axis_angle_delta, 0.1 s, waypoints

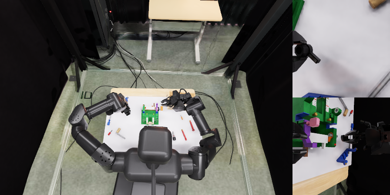R 480 -88 151, 1 87 -49, 100 1 3, 17. L 439 194 78, 12 -23 -97, 89 46 0, 20. Camera -88 36 1337, 46 1 -89, 3 -100 1

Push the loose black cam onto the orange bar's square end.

right position: 0.1 0.0 0.0; rotation: -0.59 0.76 0.29 0.5; gripper: 1.6
left position: 0.3 -1.1 2.1; rotation: -0.31 -0.94 0.13 0.2; gripper: 0.0
